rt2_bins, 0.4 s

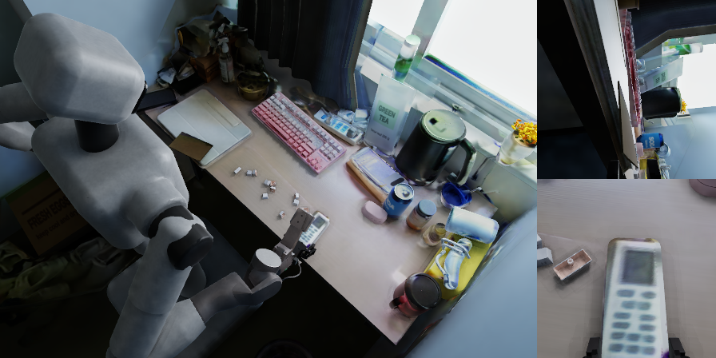R 293 -301 23, 71 12 -70, 16 -99 0, 56. L 176 269 25, 91 -42 -3, -2 -10 99, 23. Camera -50 -523 1039, 35 38 -86, 73 -68 0

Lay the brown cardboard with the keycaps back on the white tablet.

0 128 128 128 128 128 128 202 128 128 123 113 133 124 175
